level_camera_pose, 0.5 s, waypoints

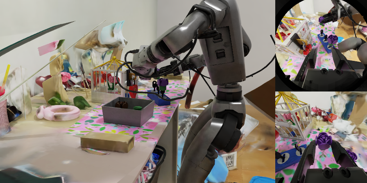R 89 278 1455, -94 30 16, 16 -1 99, 37. L 43 247 1218, 20 45 87, 98 0 -22, 38. Camera 368, 0 24 97, 100 0 0
R522570614406530516516499599037 L511562555520545587598500478038

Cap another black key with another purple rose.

R522560586406528483482499598030 L508559556522542588597500475035
